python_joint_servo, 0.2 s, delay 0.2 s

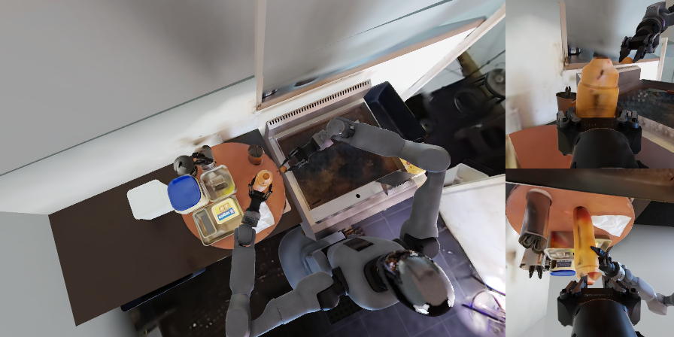R joints -126 -71 82 75 -77 0 57, 510 136 217, -16 88 -46, -99 -16 3, 30. L joints 63 7 -2 -114 -83 -13 15, 525 224 121, 74 -65 -17, -66 -75 0, 75. Camera 321 371 1345, 21 -9 -97, -40 -92 0
right.servo_j([-2.202, -1.242, 1.424, 1.301, -1.338, -0.001, 1.000])
right.gripper.move(0.030)
left.servo_j([1.096, 0.121, -0.029, -1.998, -1.452, -0.229, 0.264])
left.gripper.move(0.075)

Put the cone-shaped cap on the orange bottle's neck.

right.servo_j([-2.342, -1.564, 1.507, 0.778, -1.351, -0.010, 1.388])
right.gripper.move(0.000)
left.gripper.move(0.035)
